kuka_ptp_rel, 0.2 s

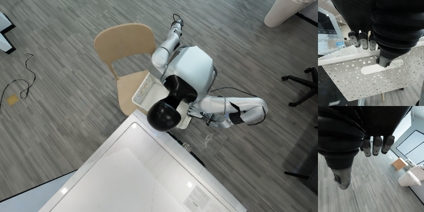R joints 10 -5 -15 69 13 -3 -5, -460 -268 657, -21 35 -91, 78 63 6, 86, tips -17 -67 134, -18 -176 117, 3 -98 80, 17 -99 74, 32 -101 70. L joints 57 53 60 -51 97 -23 50, -5 123 635, 3 -19 -98, 0 -98 19, 2, tips -4 95 129, -6 110 124, 4 95 83, 18 96 80, 32 99 76. Camera 223 48 1355, -19 -15 -97, -58 82 -2

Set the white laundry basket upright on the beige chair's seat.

L: PTP_REL {A1 -9.39, A2 6.07, A3 -12.57, A4 -0.11, A5 0.93, A6 1.80, A7 -8.85}
L: GRIP(0.0)
